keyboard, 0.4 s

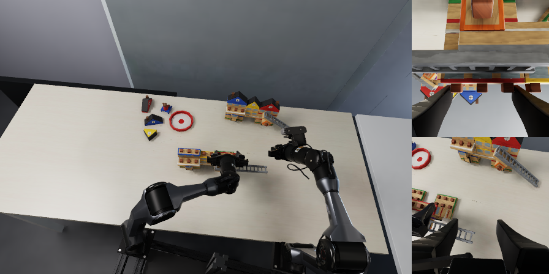R 308 809 435, -19 78 59, 98 14 14, 55. L 113 910 464, 5 57 82, -100 0 6, 81. Camera 1056, 2 86 51, 100 -3 0

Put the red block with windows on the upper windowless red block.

L> r17 s9 z10
